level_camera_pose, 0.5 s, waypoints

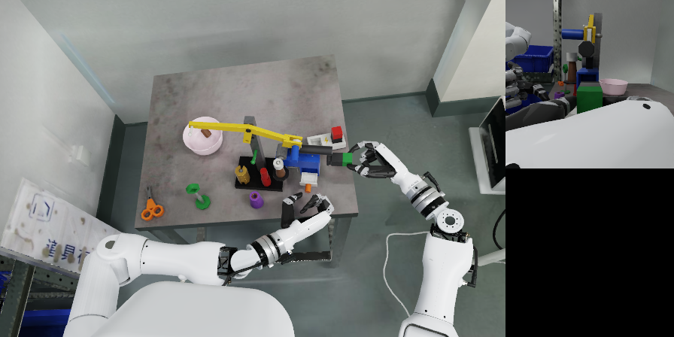R 114 799 424, -97 -22 11, 12 -5 99, 24, tips -39 127 189, -45 170 207, -50 121 152, -70 125 143, -91 130 136. L 9 846 355, 9 33 94, 97 20 -16, 24, tips 22 98 202, 22 159 213, 33 118 159, 55 122 155, 77 127 151. Camera 908, -13 88 46, 99 15 0
R528700356403478511512495599024t500500500i500500500m500500500r500500500l500500500 L502712339509533594597520484024t500500500i500500500m500500500r500500500l500500500

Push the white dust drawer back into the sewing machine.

R527700355404473512513496599000 L502712339509533594597520484030t500501500i500499500
